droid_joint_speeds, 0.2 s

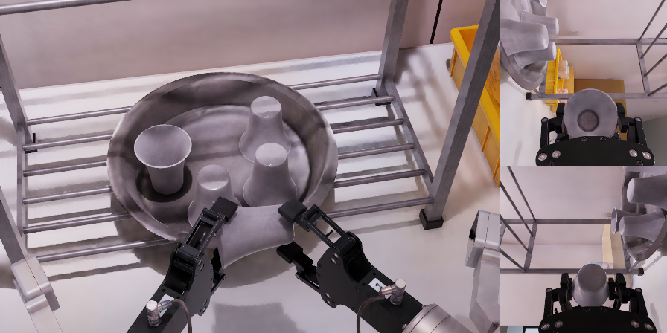R joints 6 25 -26 -113 115 2 -15, 506 -40 184, 82 57 0, 0 0 -100, 59. L joints -6 16 17 -108 -114 16 20, 518 28 184, 77 -64 0, 0 0 100, 61. Camera 116 76 782, 62 -12 -78, -18 -98 0

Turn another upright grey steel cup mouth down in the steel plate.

[0.16, -0.11, -0.06, 0.16, -0.02, 0.00, -0.03, 0.17, 0.00, 0.00, 0.00, 0.00, 0.00, 0.00, 0.00, 0.70]
